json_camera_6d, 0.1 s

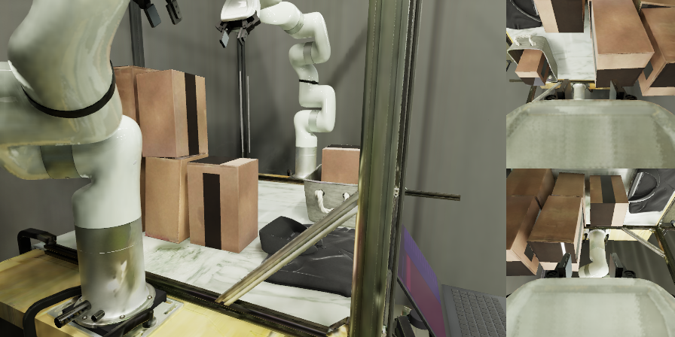R -61 -368 891, -22 92 -33, 91 7 -41, 50. L -190 -324 671, 24 71 67, -91 -8 41, 51. Camera 330, 0 -98 -19
{"right": {"position": [-0.061, -0.368, 0.891], "rotation": [0.350, 0.391, 0.851, 0.910, 0.073, -0.408], "gripper": 0.050}, "left": {"position": [-0.190, -0.324, 0.671], "rotation": [-0.343, 0.702, -0.624, -0.909, -0.079, 0.409], "gripper": 0.051}}

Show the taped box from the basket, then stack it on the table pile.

{"right": {"position": [-0.060, -0.367, 0.891], "rotation": [0.351, 0.388, 0.852, 0.910, 0.072, -0.408], "gripper": 0.050}, "left": {"position": [-0.190, -0.323, 0.671], "rotation": [-0.343, 0.701, -0.625, -0.908, -0.078, 0.411], "gripper": 0.050}}
